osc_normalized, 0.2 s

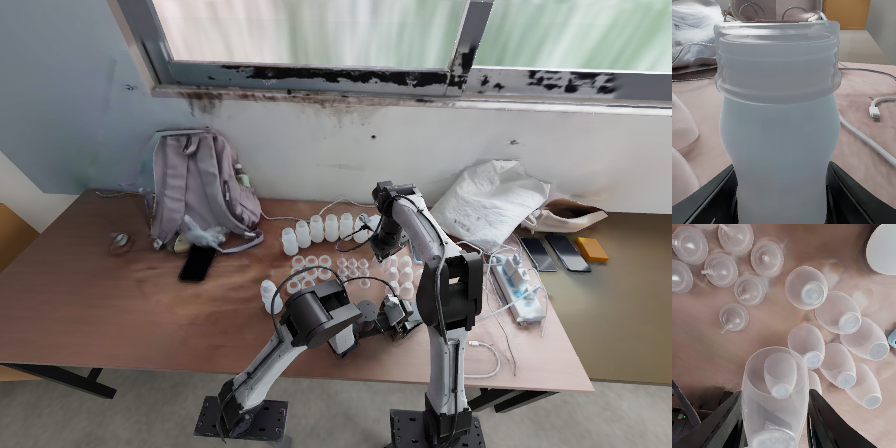R 402 -116 134, 4 1 -100, 61 -79 2, 39. L 274 -210 35, 34 -94 -9, -94 -34 0, 50. Camera -87 -3 799, 67 4 -74, 6 -100 0

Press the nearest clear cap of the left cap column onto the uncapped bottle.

[-0.159, -0.115, 0.162, 0.017, -0.067, -0.084, 0.30, 0.000, 0.000, 0.000, 0.000, 0.000, 0.000, 0.83]
